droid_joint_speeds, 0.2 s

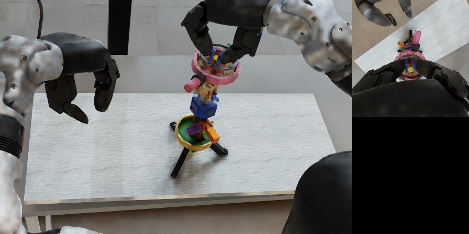R joints -104 -33 62 21 1 12 41, 336 38 329, -9 5 -100, 52 85 0, 15, tips -19 88 122, -17 111 114, -53 60 56. L joints -81 92 -73 12 -30 -23 -44, 274 218 266, -26 -17 -95, 73 -68 -8, 22, tips 2 67 127, 1 96 130, 42 40 58. Camera -135 202 780, 61 -16 -78, -8 -99 14

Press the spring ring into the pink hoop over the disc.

[0.02, 0.01, 0.01, -0.04, -0.01, 0.03, -0.02, 1.00, 0.000, 0.000, 0.000, 0.000, 0.000, 0.000, 0.000, 0.000, 0.000, 0.00, 0.00, 0.00, 0.00, 0.00, 0.00, 0.00, 0.71, 0.000, 0.000, 0.000, 0.000, 0.000, 0.000, 0.000, 0.000, 0.000]
